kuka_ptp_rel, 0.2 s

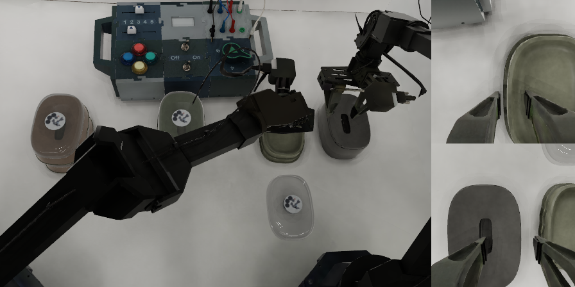R joints -8 29 8 1 73 171, 364 -342 88, -35 9 -93, 1 100 9, 47. L joints -58 57 -36 19 59 -62, 360 -191 39, 33 -1 -94, -8 -100 -2, 23. Camera 4 -2 767, 39 -9 -92, -4 -100 8

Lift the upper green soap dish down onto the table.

R: GRIP(46.7)
L: PTP_REL {A1 0.87, A2 -2.94, A3 -1.77, A4 -3.01, A5 4.72, A6 5.51}
L: GRIP(24.3)
